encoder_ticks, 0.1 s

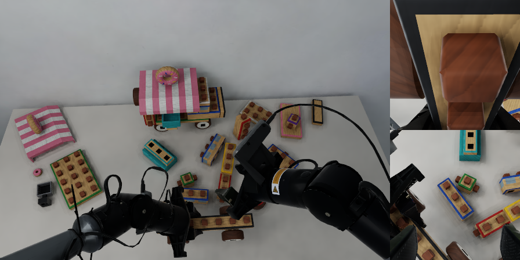R joints 42 68 -62 5 49 -8, 237 -68 258, 41 47 -78, 74 -67 -1, 61. L joints -44 88 -48 -39 31 -104, 198 5 104, 9 -53 -84, 99 1 10, 31. Camera 14 15 800, 54 -3 -84, -5 -100 0
2522,2823,1343,2105,2600,1954,61,1550,3050,1503,1605,2399,865,31

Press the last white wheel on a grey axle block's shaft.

2522,2823,1343,2105,2600,1954,61,1562,3114,1542,1510,2348,881,0
